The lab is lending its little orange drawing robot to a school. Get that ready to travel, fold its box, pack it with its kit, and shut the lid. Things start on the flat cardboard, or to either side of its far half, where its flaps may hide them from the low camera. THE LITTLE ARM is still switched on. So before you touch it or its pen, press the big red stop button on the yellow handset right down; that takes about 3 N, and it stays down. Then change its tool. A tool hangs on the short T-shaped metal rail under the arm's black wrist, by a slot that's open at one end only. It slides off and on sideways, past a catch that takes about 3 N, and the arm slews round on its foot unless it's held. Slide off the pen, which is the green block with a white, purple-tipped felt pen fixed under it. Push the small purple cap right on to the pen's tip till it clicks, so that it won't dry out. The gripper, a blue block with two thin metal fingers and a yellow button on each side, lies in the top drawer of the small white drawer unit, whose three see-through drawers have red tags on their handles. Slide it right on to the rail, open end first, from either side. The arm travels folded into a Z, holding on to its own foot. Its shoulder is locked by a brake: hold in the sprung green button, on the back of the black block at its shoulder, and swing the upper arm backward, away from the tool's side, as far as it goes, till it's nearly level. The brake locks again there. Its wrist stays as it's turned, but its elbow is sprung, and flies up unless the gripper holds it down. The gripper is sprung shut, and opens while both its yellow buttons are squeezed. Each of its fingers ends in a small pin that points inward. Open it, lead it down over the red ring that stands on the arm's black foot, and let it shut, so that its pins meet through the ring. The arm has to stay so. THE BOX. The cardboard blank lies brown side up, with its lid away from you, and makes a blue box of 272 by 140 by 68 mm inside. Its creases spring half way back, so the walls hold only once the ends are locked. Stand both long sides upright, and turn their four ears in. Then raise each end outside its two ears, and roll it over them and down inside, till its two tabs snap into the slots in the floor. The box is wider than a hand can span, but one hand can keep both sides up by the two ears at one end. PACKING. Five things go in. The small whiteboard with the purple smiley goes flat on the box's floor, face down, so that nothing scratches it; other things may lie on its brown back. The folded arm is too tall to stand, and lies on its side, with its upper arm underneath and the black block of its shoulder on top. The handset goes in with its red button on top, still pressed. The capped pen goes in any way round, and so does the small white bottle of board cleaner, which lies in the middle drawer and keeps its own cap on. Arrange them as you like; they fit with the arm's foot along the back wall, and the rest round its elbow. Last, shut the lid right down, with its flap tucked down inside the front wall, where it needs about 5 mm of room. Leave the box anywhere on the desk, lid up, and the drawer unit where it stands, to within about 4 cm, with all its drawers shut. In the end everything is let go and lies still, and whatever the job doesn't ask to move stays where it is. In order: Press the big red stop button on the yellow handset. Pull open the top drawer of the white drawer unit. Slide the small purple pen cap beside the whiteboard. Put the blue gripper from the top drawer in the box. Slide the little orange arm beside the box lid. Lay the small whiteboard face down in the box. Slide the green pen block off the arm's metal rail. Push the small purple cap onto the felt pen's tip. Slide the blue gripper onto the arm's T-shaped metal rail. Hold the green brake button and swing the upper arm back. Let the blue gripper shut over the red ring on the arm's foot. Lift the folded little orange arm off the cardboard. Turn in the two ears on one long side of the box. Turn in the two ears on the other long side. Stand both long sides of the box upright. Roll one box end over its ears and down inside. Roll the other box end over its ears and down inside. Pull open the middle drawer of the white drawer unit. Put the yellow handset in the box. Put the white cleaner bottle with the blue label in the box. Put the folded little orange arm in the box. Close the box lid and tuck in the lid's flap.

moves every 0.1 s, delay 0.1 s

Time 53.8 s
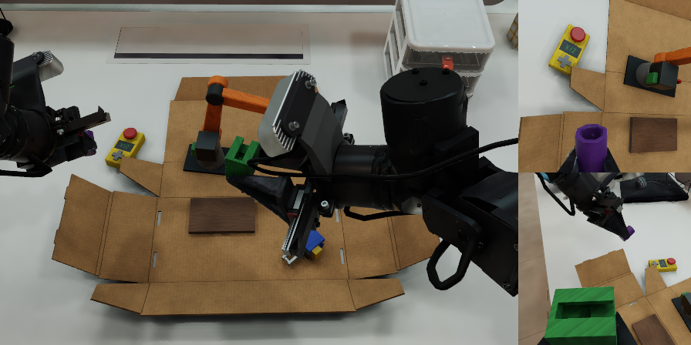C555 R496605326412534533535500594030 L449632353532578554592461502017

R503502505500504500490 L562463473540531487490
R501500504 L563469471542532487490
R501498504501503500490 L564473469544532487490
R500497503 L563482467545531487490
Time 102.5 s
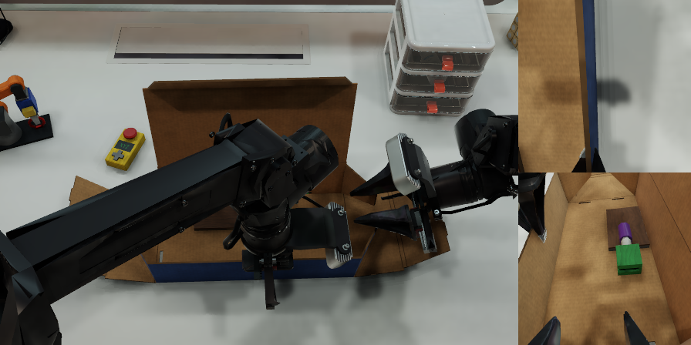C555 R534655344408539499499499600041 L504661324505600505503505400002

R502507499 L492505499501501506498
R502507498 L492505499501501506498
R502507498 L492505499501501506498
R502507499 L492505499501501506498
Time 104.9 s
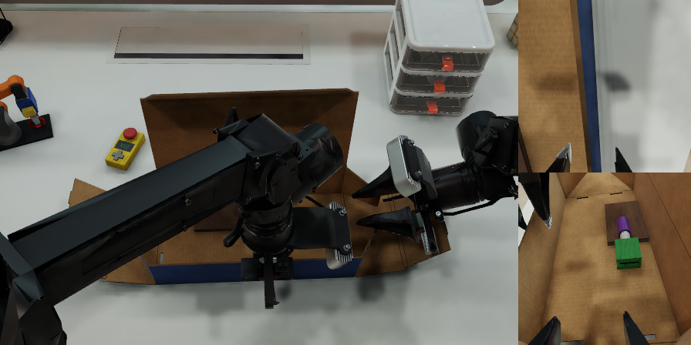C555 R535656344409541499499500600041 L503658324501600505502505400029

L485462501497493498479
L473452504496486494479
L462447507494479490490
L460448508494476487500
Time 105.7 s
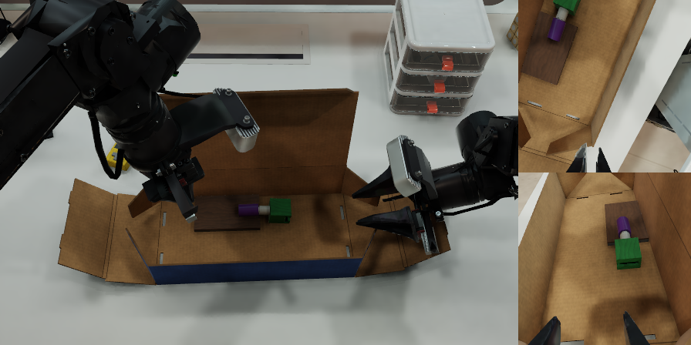C555 R535656344409541499499500600041 L478625329524597502547490412008

L444495513485463482500
L444503514483464482500
L447515514481467482500
L448523513481470482500
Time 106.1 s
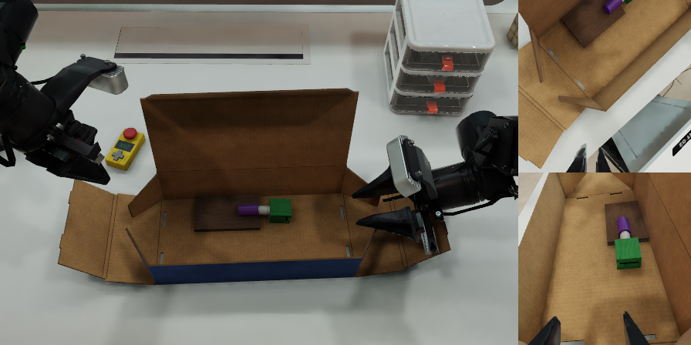C555 R535656344409541499499500600041 L454623335544590502577463448008

L455535511481475483500
L459542511483478484500
L467548511487482485500
L471553510490484486500
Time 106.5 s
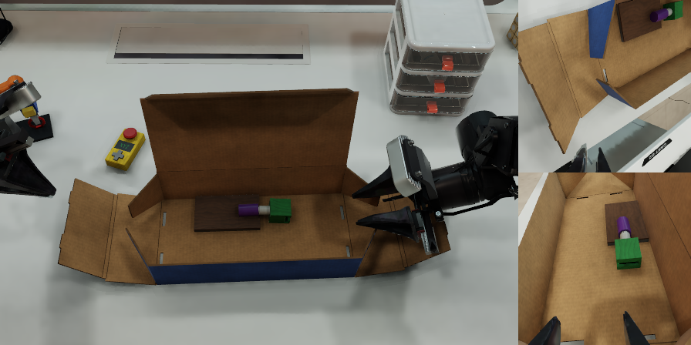C555 R535656344409541499499500600041 L435637338560580499579440486008

L483550508494489490500
L492546506497494494500
L499541505500498496500
L502541503500499497500
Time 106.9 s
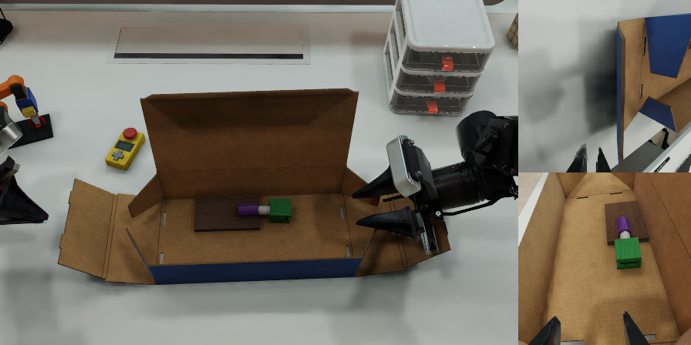C555 R535656344409541499499500600041 L428657340567574501574433501008

L502525502
L502509502
L502500502
L502500501
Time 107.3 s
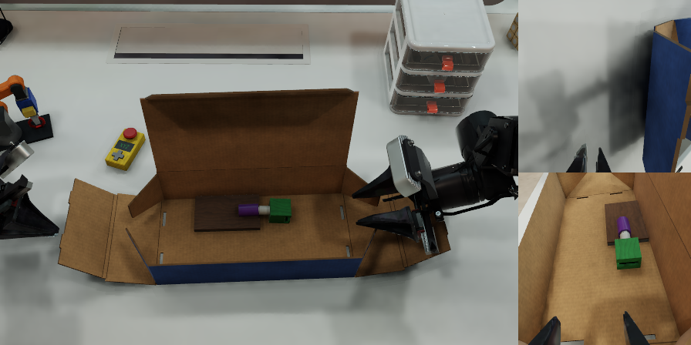C555 R535656344409541499499500600041 L428665341567574501574433501008

L503500500
hold
hold
hold
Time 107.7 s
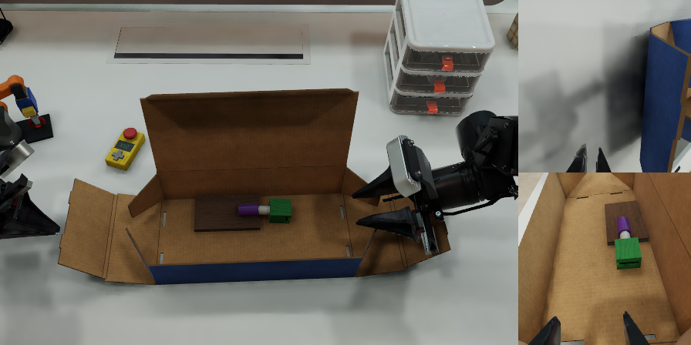C555 R535656344409541499499500600041 L428665341568573502573432501008

hold
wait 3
L511500499500500498500
L522500499500499497500
L526493498501499494508
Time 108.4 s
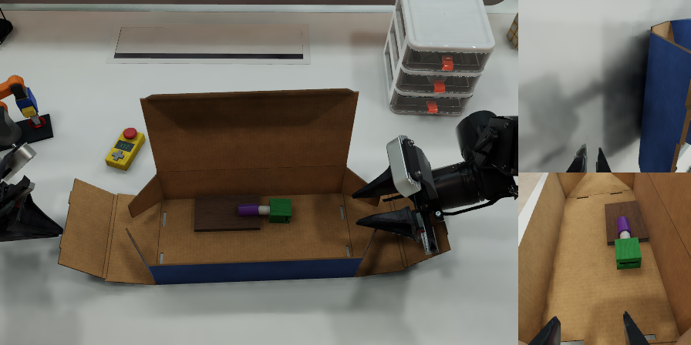C555 R535656344409541499499500600041 L430666340570572501572430503008

L525485498502500492508
L522482496502499490526
L522482495501499489522
L525483495501500488512
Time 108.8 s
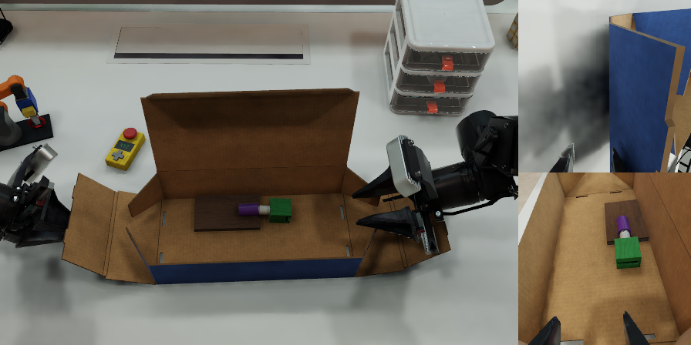C555 R535656344409541499499499600041 L440662338577564501564423502030

L526484494502500487500
L527487495502500488507
L528489497502500490506
L529491498501500494500
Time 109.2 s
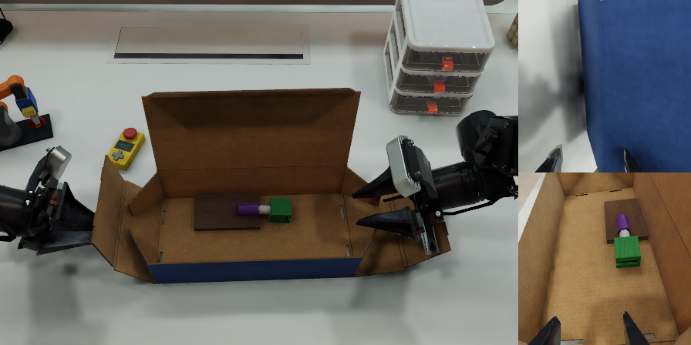C555 R535656344409541499499499600041 L449658336585552502552415502041

L529491499501500497500
L529492500501500502500
L528492502501499506500
L522496502502499513500
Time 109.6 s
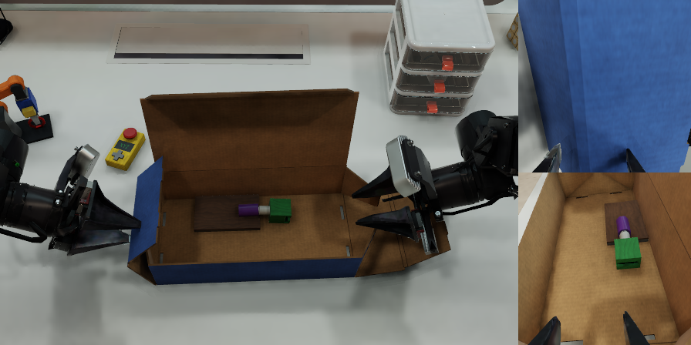C555 R535656344409541499499499600041 L461655335587550501550413502043

L516501503502498518500
L510503502503498522500
L505504502505497524500
L502504502506497526500
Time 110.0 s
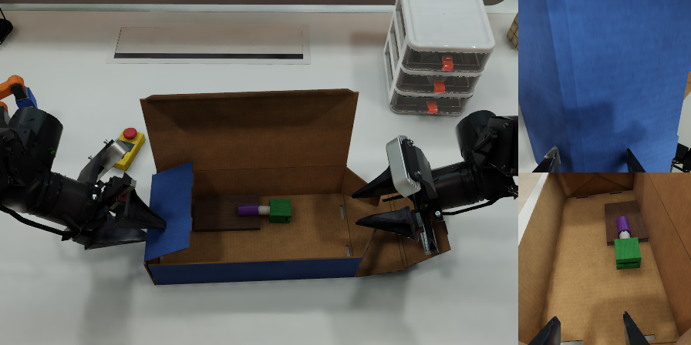C555 R535656344409541499499499600041 L467656335573568503568427500043

L501504503505497527500
L500505503505497528500
L499505503505496527500
L499505503505495527500
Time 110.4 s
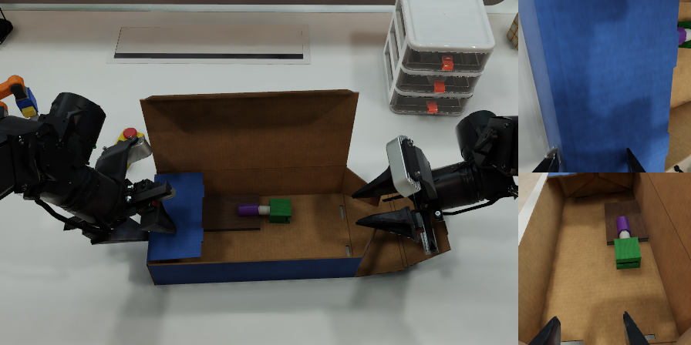C555 R535656344409541499499499600041 L469657335546588509589454498043

L498505502505495527500
L497507503504495525489
L497509503504496523489
L496512502503497517493
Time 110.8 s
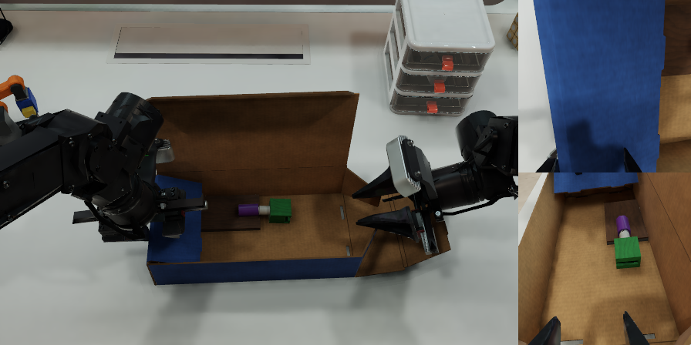C555 R535656344409541499499500600041 L469660335515598515599485501037

L496514502503497512500
L495515502502498506487
L494515503502499504488
R499498500 L495515503502499502493
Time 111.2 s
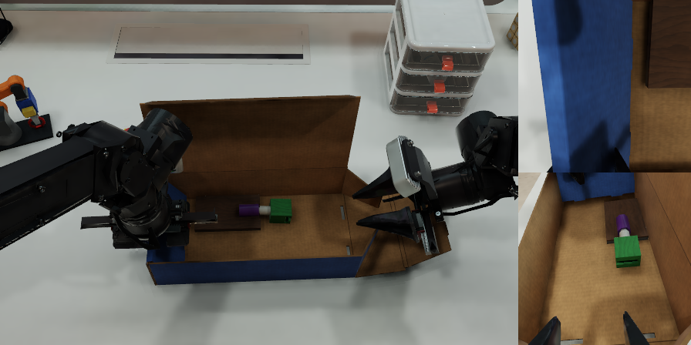C555 R535657344409541499499500600041 L467665335501599516600499503025

R499498500 L496515504
L496509504502500501478
L496503504502500501478
L498500504502500499490
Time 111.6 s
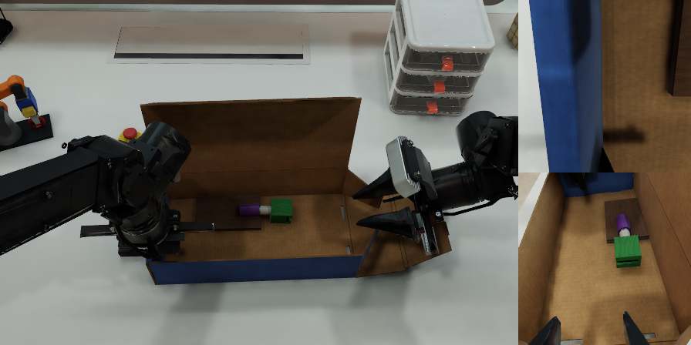C555 R535657344409542499499500600041 L465669334499599516600500504010

L497500504502500500492
L498500503501501500492
L498500503501500500492
L498500503
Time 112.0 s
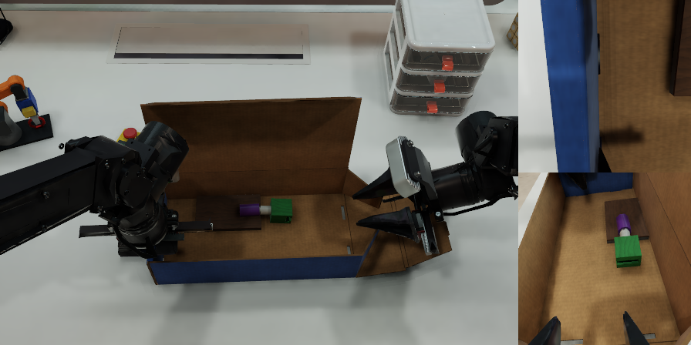C555 R535657344409542499499500600041 L465669335500599516600500503008

L498500503
L498500503
L498500503
L499500503
L499500503
L499500502
L499500502
L499500502
L499500502
L499500502
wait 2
R502498500500500501516
R504498500500500501516
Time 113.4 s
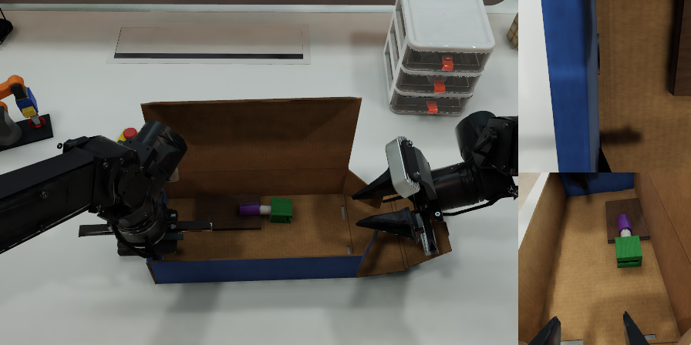C555 R535657344409542499499500600044 L465669335501599517600499503008

R511489500500500500509
R518480501
R522474501
R521473500
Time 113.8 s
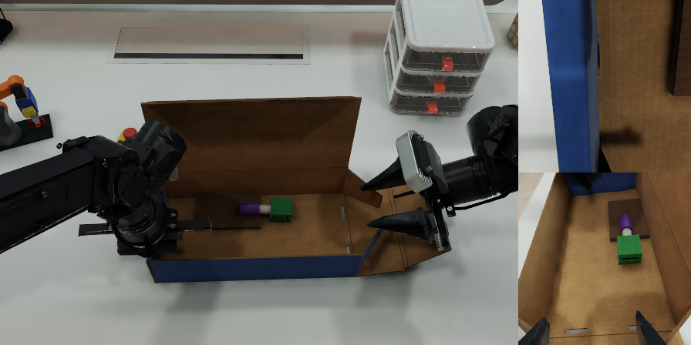C555 R539653344410543499498499600055 L465669335501599517600499503008

R522478499484508498460
R524481499469516494460
R526487500461522491467
R526490500459524491486
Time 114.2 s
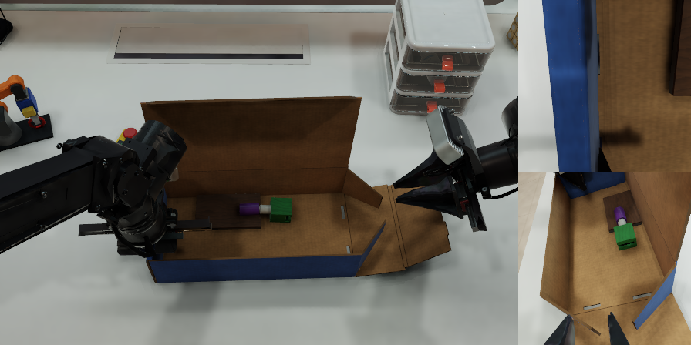C555 R548646344412548499510521597018 L465669335501599517600499503008

R526493500460526491500
R526496500460528491500
R526501501461529491500
R525503502462530491500
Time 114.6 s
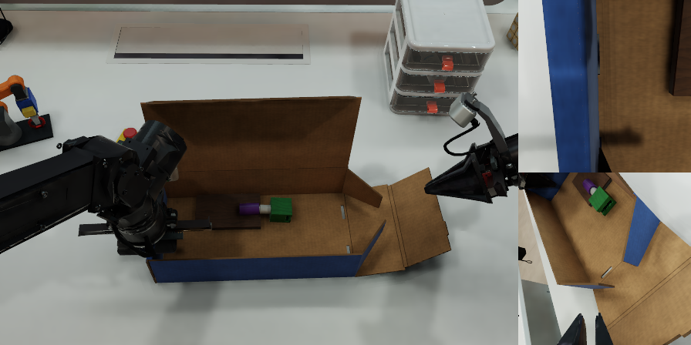C555 R558645344420560499543559568008 L465669335500599517600499503008

R525509501463532491500
R526513501464533490500
R520524502474525493500
R513535503484517496500
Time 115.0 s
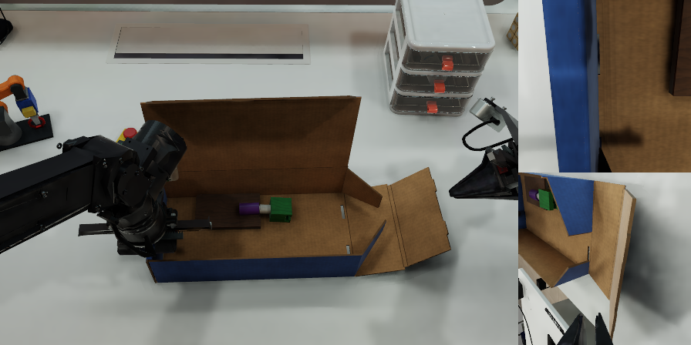C555 R568650344429571497569570517008 L465669335500599517600499503008

R506541503493509499500
R502541504498504500500
R501523505
R501507505
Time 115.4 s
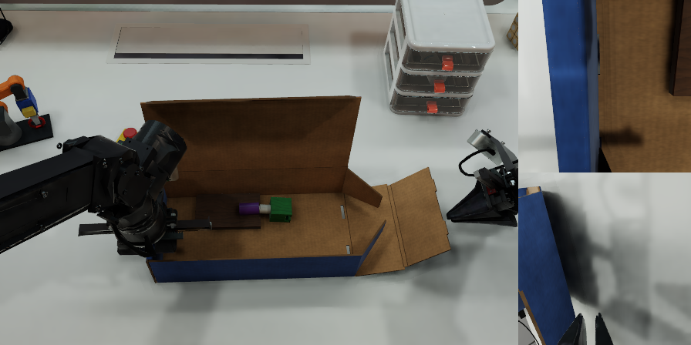C555 R571665344431572496573569501008 L465669335500599517600499503008

R500497504
R500497503
R500497503
R500497503
R499497503
R499497502
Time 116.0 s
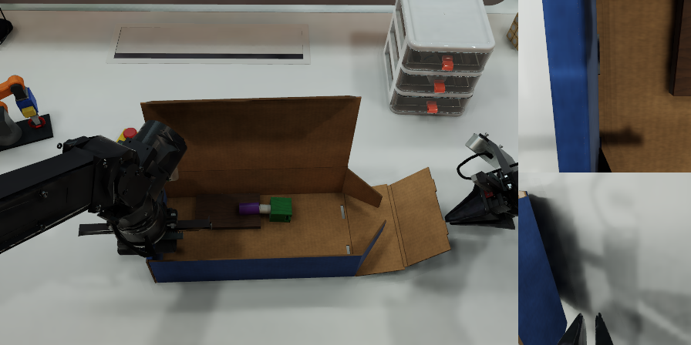C555 R571667344431573497573569502008 L465669335500599517600499503008

R499498502
R500498501
hold
hold
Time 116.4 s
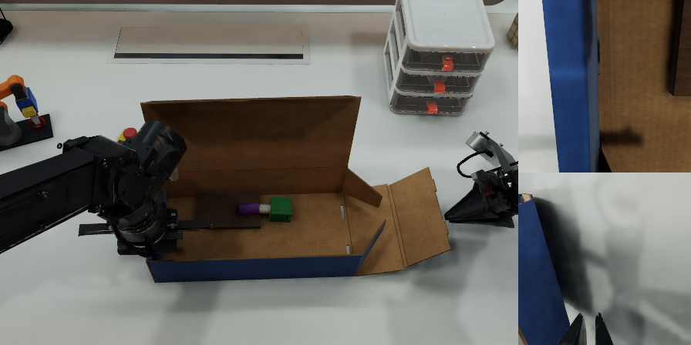C555 R571666345431572498572569502008 L465669335500598517600499503008

hold
R488499500500500501500
R477500500500500503500
R472495499500500506508
R474490497500501508508
R477486495500501510527
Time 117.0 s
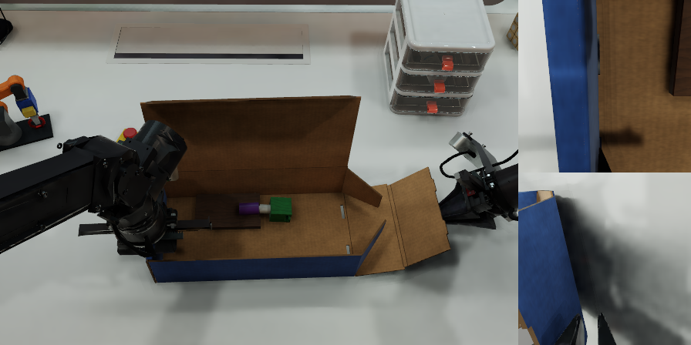C555 R563665344427569497569573502013 L465669335500598517600500503008

R477484494500500511523
R474486492500500512512
R472487491500500513500
R471491493500500512507
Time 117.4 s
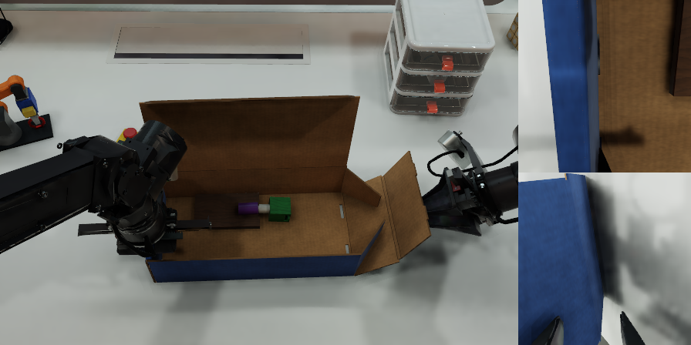C555 R555660341419558498558581501037 L465669335499598517600500503008

R471493494500500511507
R469493496500500507500
R470494497501500504500
R471494499501500498500 L502500499
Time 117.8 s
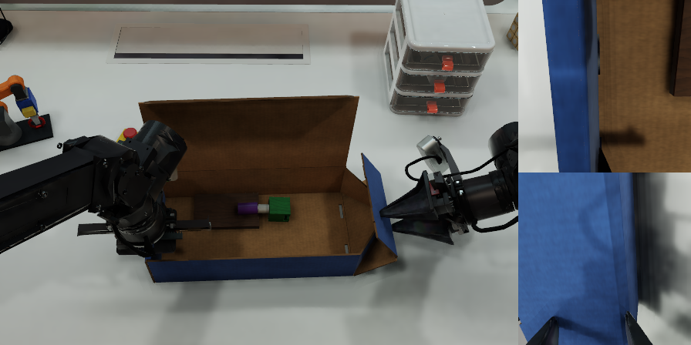C555 R544657339413550498550587501043 L464669335498598517600501503008

R468494499499500496500 L506500499
R471500498499499489500 L506500500
R478508498500500483500 L506500499
R489509499502502478500 L506500499
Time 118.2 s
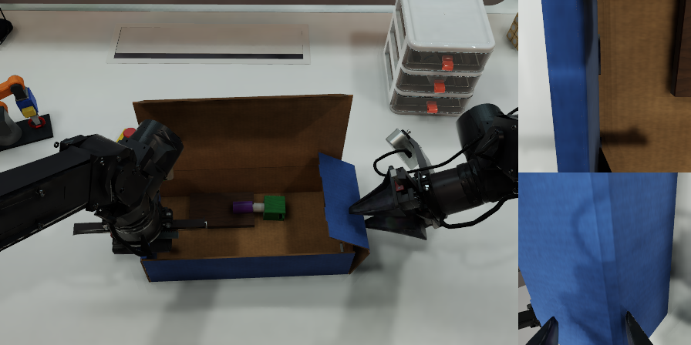C555 R534655338418557498557582502044 L463669336497598517600502504008

R494507500504503475500 L505500500
R497507500505503474500 L505500500
R497507500505502474500 L504500499
R499509501505503473500 L503500500
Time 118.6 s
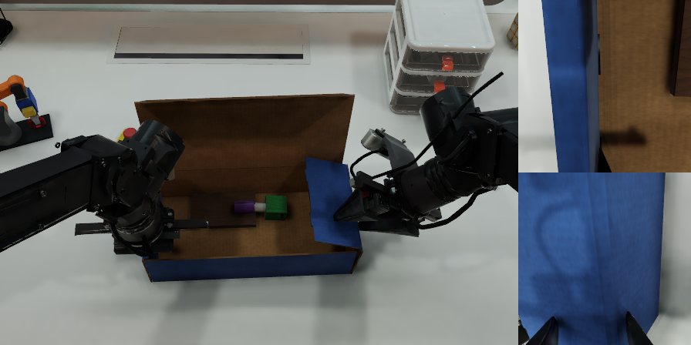C555 R531656338439579503579561505044 L464669336498598518600501504008

R500510502504504472500
R501510502504505472500
R502509502504505473500
R502511502504505475488
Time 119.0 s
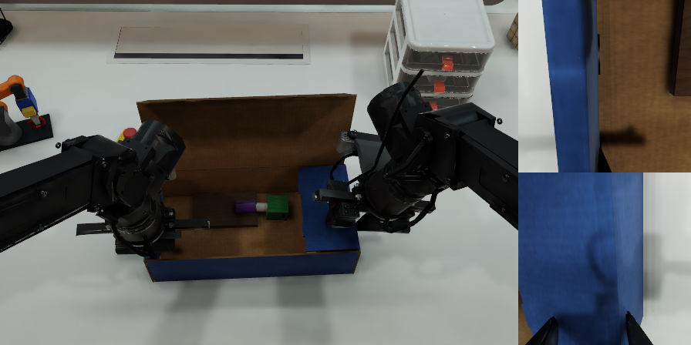C555 R530658338469594510595531506044 L464669336499598518600500504008

R503513502504505477488
R504516502503504483493
R503518501502502488500
R504519501502502493488
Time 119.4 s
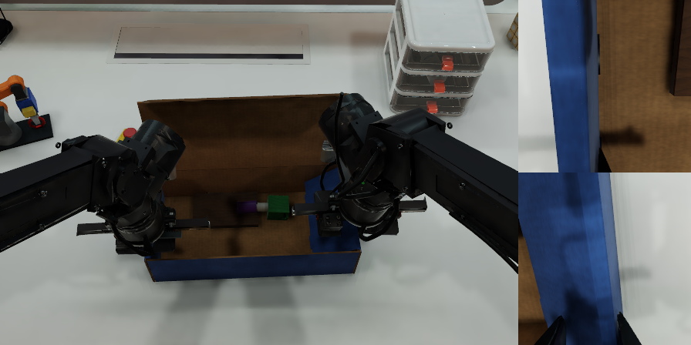C555 R532662338494599516600505503034 L464669336500598517600500504008

R504520502501501495488
R503520502501501498493
R502519502
R503513502501500500477
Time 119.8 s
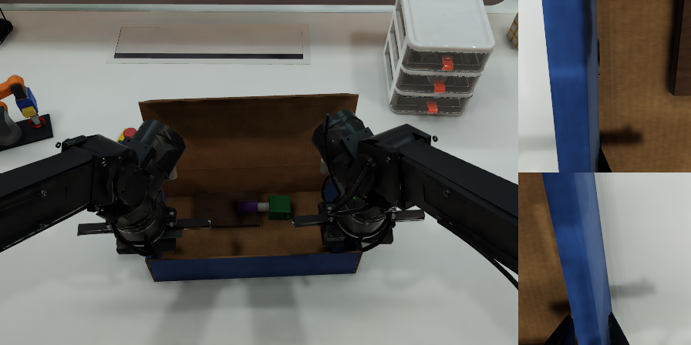C555 R533668338500599516600500502023 L465669336500598517600499504008

R503507503501500499477 L498500499
R500505503501499500488
R500504503501500501492
R500504503501500501492
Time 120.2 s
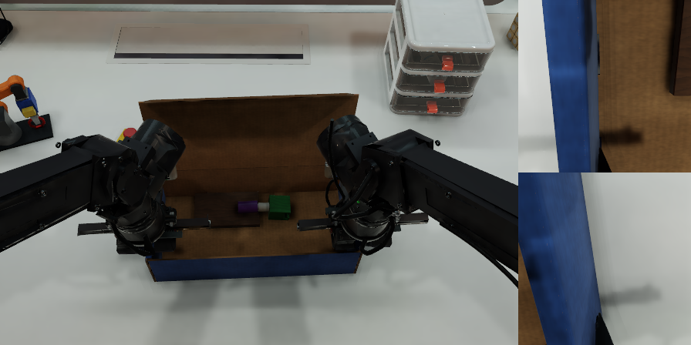C555 R535669338501599516600499502009 L465669336500598517600499504008

R500505503501500501492
R500504503
R500504503
R500505503
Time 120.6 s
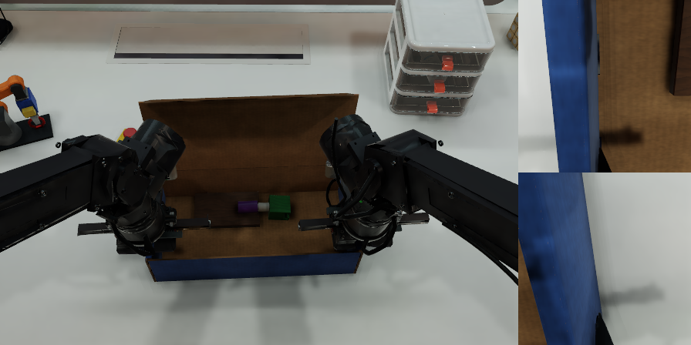C555 R535669338499599516600500503009 L465669336500598517600499504008

R500504503
R500504503
R500504503
R500504503
R500504503
R499504503
R500504503
R500504503
R499504503
R500504503
R500504503
R500504503
R500504503501501499516
R500504503501501499516
R500503502500501499512
R501498500
R502498500
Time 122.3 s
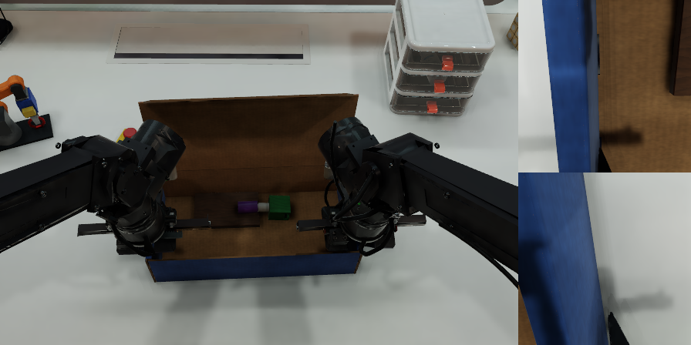C555 R535671338499599517600501502023 L465669336500598517600499504008

R502499499
hold
R500490498
R500480497
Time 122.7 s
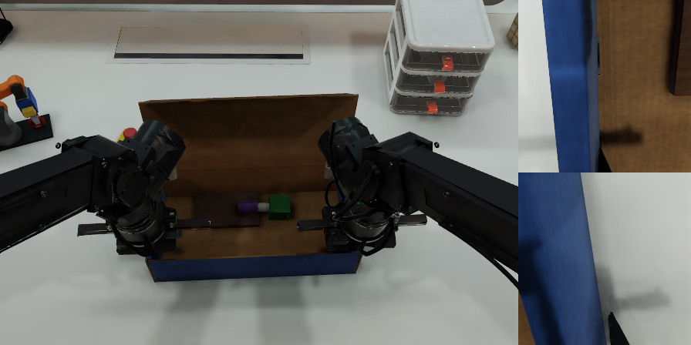C555 R535670338500599516600500502023 L465669336500598517600499504008

R500472495
R501469494
R501466493
R501463492
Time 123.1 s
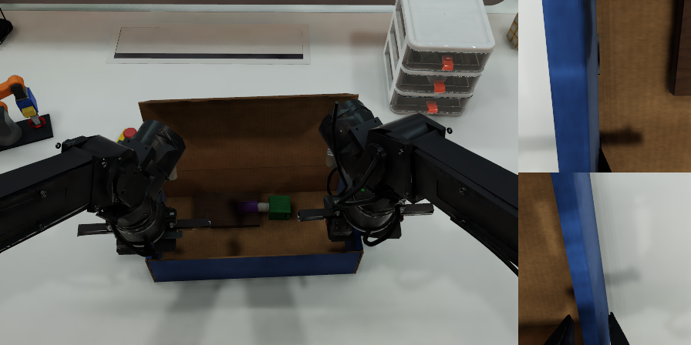C555 R535660337500599516600500502023 L465669336500598517600499504008

R496451500506499501477
R491441508512497501477
R485436516519495502490
R483438519522495502500
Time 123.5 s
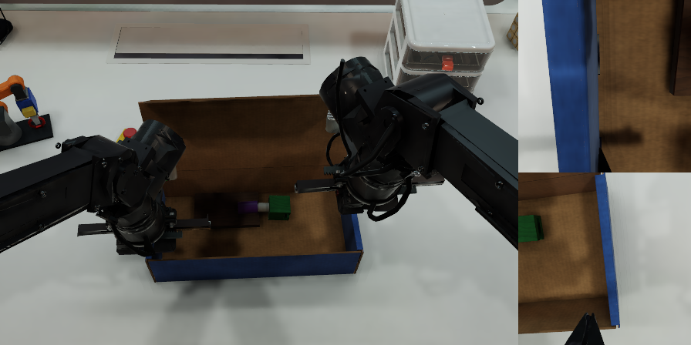C555 R532641339497596527600502505000 L465669336500598517600499504008

R477462528531493502500
R470483537540491503500
R470517538536491504500
R474536535531493504500
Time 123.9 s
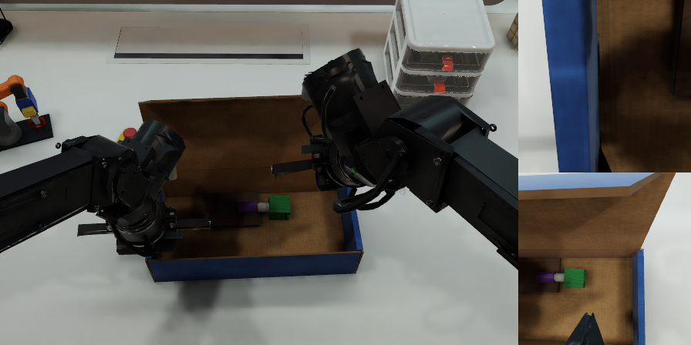C555 R523632348490579560599501515000 L465669336500598517600499504008

R483532534521496503500
R486518537514498503500
R492496541506499502500
R497484542500499501500
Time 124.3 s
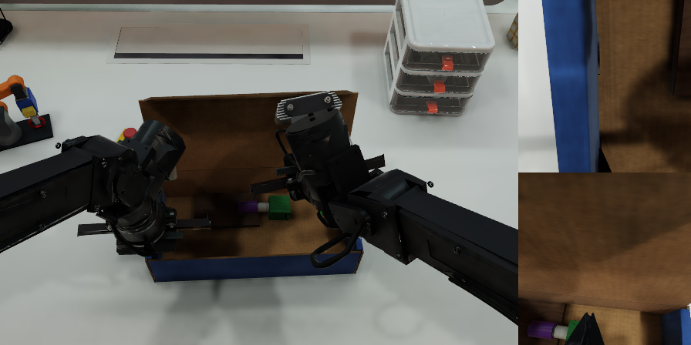C555 R516645359485565574598500520000 L465669336500598517600499504008

R499482541494499500500
R499493538489499498500
R500511534486499496500
R501522530486499496500
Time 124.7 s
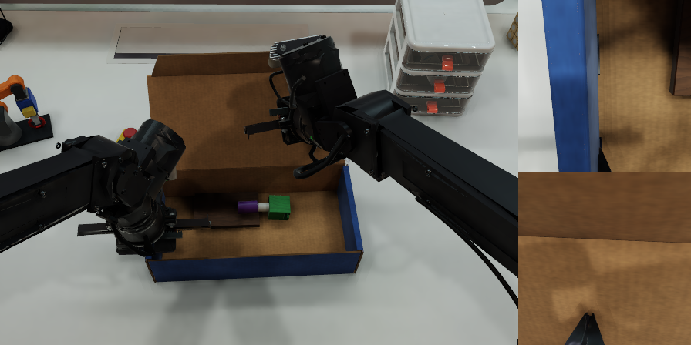C555 R514640376485571569598501520000 L465669336500598517600499504008

R501532523487499497500
R501537517487499498500
R501523509492499498500
R502509502496499499500
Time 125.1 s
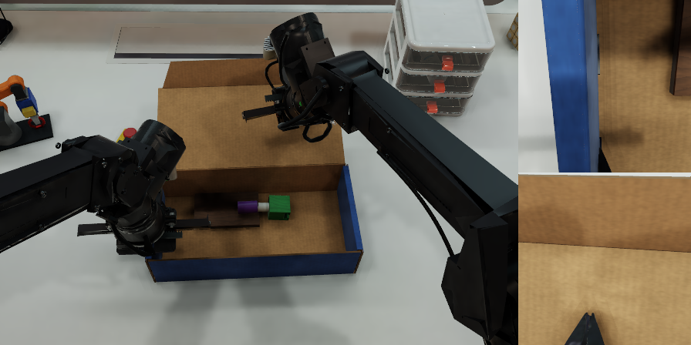C555 R514652385488581557598500520000 L465669336500598517600499504008

R502499500
hold
hold
hold
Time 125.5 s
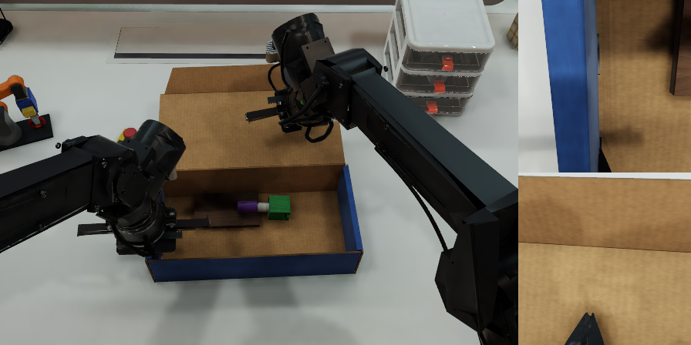C555 R515653386489583555598500520000 L465669336500598517600499504008

R501479494 L503500497
R502459487 L505500494
R503440482 L507500492
R502433481 L509500492
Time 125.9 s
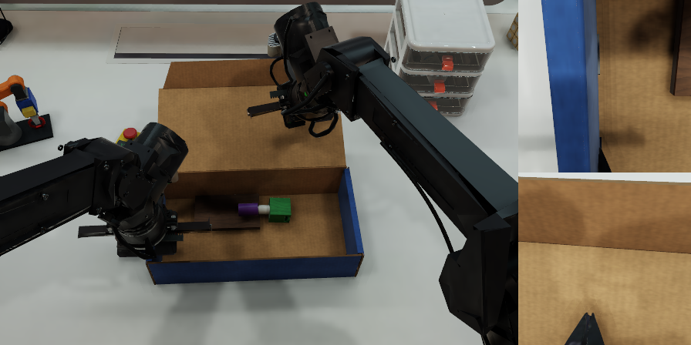C555 R516645383489583554598500521000 L465669334499598517600501504008

R527458489506504500540 L510500492
R553484498509507500540 L511500491
R567498511514510500531 L509500494
R567499517518510501511 L506500498
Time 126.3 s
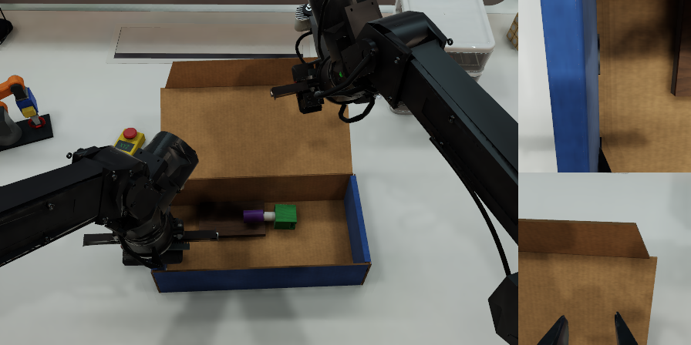C555 R528633379491580559599499516035 L467669331498598517600502503008

R561503516519509501500 L505500500500500498516
R556506515518507501500 L505500500500500498516
R557513514518507501500 L504490499500500497512
R556516513518507501500 L505480500501499497500
